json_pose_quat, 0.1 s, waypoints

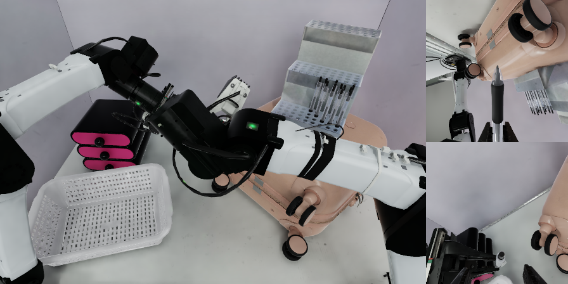R 265 32 373, 96 7 -26, -9 -80 -59, 45. L 317 78 316, -8 -81 -57, 94 -26 23, 8. Camera -176 8 685, 76 1 -65, 3 -100 2
{"right": {"position": [0.265, 0.032, 0.373], "rotation": [0.217, -0.760, 0.225, -0.570], "gripper": 0.045}, "left": {"position": [0.317, 0.078, 0.316], "rotation": [0.355, 0.737, 0.493, -0.294], "gripper": 0.008}}

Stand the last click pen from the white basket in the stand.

{"right": {"position": [0.278, 0.033, 0.368], "rotation": [0.209, -0.764, 0.216, -0.572], "gripper": 0.046}, "left": {"position": [0.308, 0.075, 0.328], "rotation": [0.357, 0.735, 0.490, -0.305], "gripper": 0.000}}
